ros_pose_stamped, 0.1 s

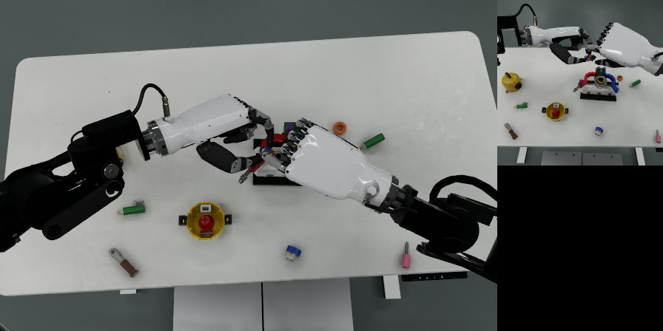R 371 -13 319, 18 67 -72, 20 69 69, 31, tips -42 124 188, -45 174 205, -49 122 151, -69 128 142, -89 134 133. L 385 0 306, -39 -82 -42, 76 -54 36, 18, tips 37 101 197, 41 155 210, 44 111 155, 65 115 148, 87 119 142. Camera 158 27 959, 30 0 -95, 0 -100 0
right_pose: {position: {x: 0.3706, y: -0.0130, z: 0.3189}, orientation: {x: 0.126, y: 0.919, z: 0.371, w: 0.046}}
right_gripper: {position: 0.0306}
right_thumb: {thumb_x: -0.0418, thumb_y: 0.1241, thumb_z: 0.1881}
right_index: {index_x: -0.0445, index_y: 0.1740, index_z: 0.2050}
right_middle: {middle_x: -0.0493, middle_y: 0.1218, middle_z: 0.1515}
right_ring: {ring_x: -0.0689, ring_y: 0.1280, ring_z: 0.1417}
right_little: {little_x: -0.0887, little_y: 0.1344, little_z: 0.1328}
left_pose: {position: {x: 0.3850, y: -0.0002, z: 0.3058}, orientation: {x: 0.788, y: 0.300, z: -0.386, w: 0.374}}
left_gripper: {position: 0.0175}
left_thumb: {thumb_x: 0.0375, thumb_y: 0.1014, thumb_z: 0.1973}
left_index: {index_x: 0.0406, index_y: 0.1554, index_z: 0.2099}
left_middle: {middle_x: 0.0438, middle_y: 0.1114, middle_z: 0.1549}
left_ring: {ring_x: 0.0655, ring_y: 0.1153, ring_z: 0.1484}
left_little: {little_x: 0.0870, little_y: 0.1186, little_z: 0.1422}

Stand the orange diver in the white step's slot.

right_pose: {position: {x: 0.3706, y: -0.0112, z: 0.3160}, orientation: {x: 0.127, y: 0.919, z: 0.370, w: 0.046}}
right_gripper: {position: 0.0281}
right_thumb: {thumb_x: -0.0418, thumb_y: 0.1238, thumb_z: 0.1882}
right_index: {index_x: -0.0444, index_y: 0.1748, index_z: 0.2050}
right_middle: {middle_x: -0.0492, middle_y: 0.1218, middle_z: 0.1514}
right_ring: {ring_x: -0.0689, ring_y: 0.1280, ring_z: 0.1416}
right_little: {little_x: -0.0887, little_y: 0.1344, little_z: 0.1327}
left_pose: {position: {x: 0.3850, y: -0.0001, z: 0.3057}, orientation: {x: 0.788, y: 0.300, z: -0.386, w: 0.373}}
left_gripper: {position: 0.0000}
left_thumb: {thumb_x: 0.0375, thumb_y: 0.1013, thumb_z: 0.1974}
left_index: {index_x: 0.0406, index_y: 0.1552, index_z: 0.2099}
